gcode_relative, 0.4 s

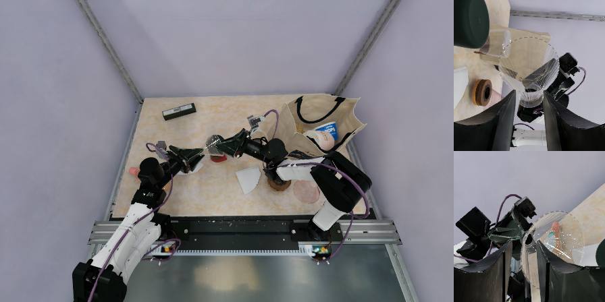R 271 70 253, 32 90 29, 72 -3 -70, 29. L 251 148 222, 80 -59 -9, 9 -4 100, 31. Camera -106 20 854, 50 3 -87, 1 -100 -3

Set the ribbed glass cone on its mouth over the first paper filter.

T1 G91 G1 X2.8 Y-29.5 Z4.8 A0.1 B-0.2 C-0.1 S29.6
T2 G91 G1 X0.0 Y0.0 Z0.0 A0.0 B0.0 C0.0 S0.0
